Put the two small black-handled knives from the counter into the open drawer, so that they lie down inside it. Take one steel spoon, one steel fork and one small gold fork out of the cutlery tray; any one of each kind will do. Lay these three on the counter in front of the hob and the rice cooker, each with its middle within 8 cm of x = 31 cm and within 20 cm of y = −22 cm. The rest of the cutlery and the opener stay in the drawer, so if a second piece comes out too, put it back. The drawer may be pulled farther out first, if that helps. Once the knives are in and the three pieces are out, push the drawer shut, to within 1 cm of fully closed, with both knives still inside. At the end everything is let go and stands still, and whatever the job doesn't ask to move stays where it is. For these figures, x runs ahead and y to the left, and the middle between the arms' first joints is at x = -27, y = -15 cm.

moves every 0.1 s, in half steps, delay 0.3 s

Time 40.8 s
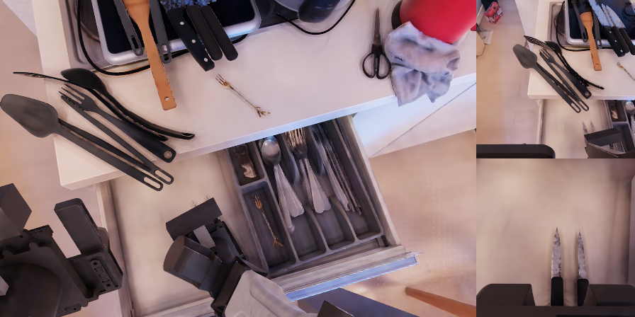C575 R486693257474582551588499547022 L452604255479569570596500528074

R495496503
hold
hold
hold
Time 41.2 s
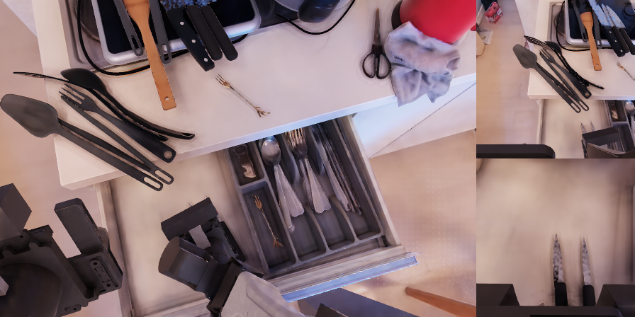C575 R484692258473580553589499546029 L452604255479569570596500528074

R502488500
R502476500
R506446501
R510414502
R520402513
R531406523502502502500
R554442529500504498500
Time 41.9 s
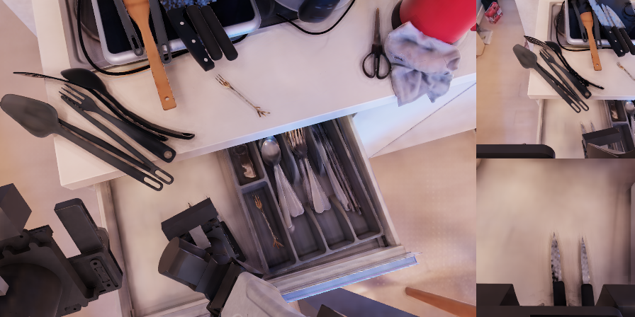C575 R484690258474581553589499546029 L452604255479569570596500528074

R580478531499506494500
R589496529497504491500
R580494529499502494500
R561482536502500500500
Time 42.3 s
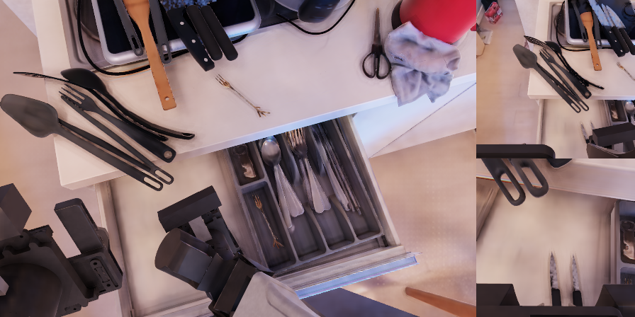C575 R485677263471577557590502543029 L452604255479569570596500528074

R548472542505500507500
R546470544507500509495
R548472544505500509495
R550474543505498507500
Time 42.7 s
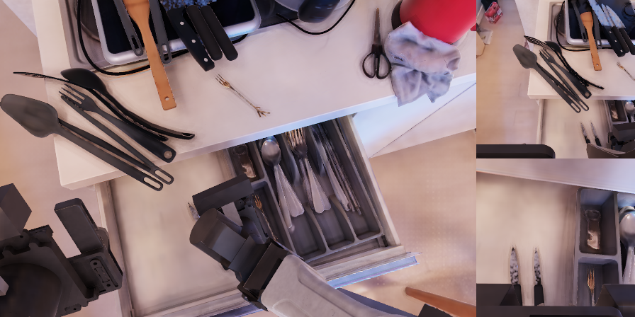C575 R499680268480580557592497538029 L452604255479569570596500528074

R550476543505498507500
R550476541505498507500
R548478540507498507500
R546478540507498507500
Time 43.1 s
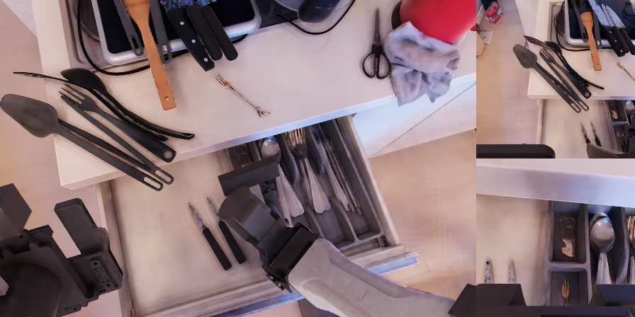C575 R508678275481578559594497534023 L452604255479569570596500528074

R546480542507498507500
R545482546507498507500
R545484548507498507500
R543488547507498505496
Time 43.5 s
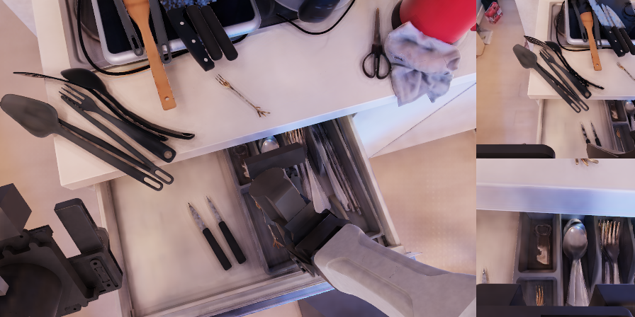C575 R516678281482577561595498530023 L452604255479569570596500528074

R543496546505498505500
R541504545504498503495
R538510543
R525510532502494502500
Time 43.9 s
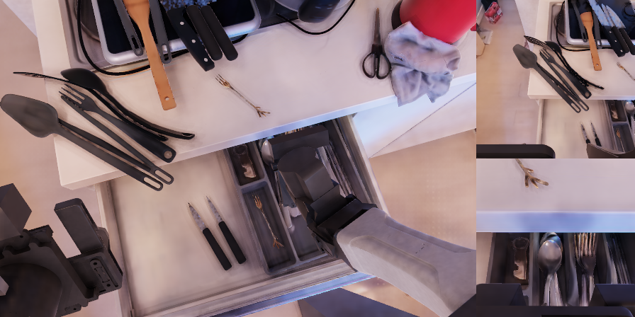C575 R524677289483575564597499526023 L452604255479569570596500528074

R516506529504494503500
R510506526503494505500
R510506528503496505500
R512506524
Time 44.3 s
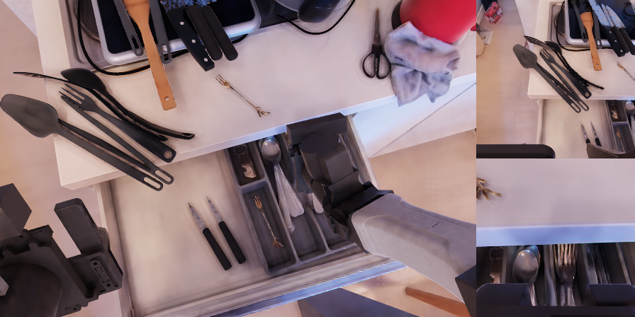C575 R532679297486574566597499522017 L452604255479569570596500528074

R509502520
R503504517502494502500
R502508514502494502500
R502512512
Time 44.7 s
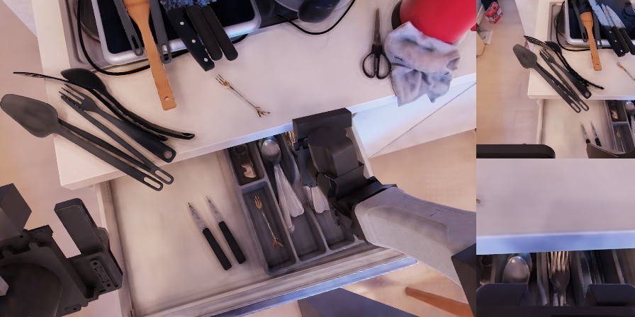C575 R535681300486573567598499521017 L452604255479569570596500528074

R502514511
R503508509
R501500508
R499496508
